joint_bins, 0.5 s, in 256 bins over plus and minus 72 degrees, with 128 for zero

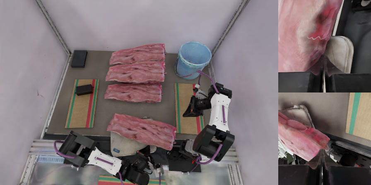R joints -23 80 67 -83 -33 -15, 189 -291 160, 11 55 -83, -13 -82 -56, 0. L joints -111 107 51 14 -61 15, 13 -95 74, 69 -64 -34, -60 -25 -76, 0. Camera -110 -48 968, 47 2 -88, 4 -100 0

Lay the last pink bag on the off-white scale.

128 128 127 128 128 128 0 132 127 125 134 130 133 0
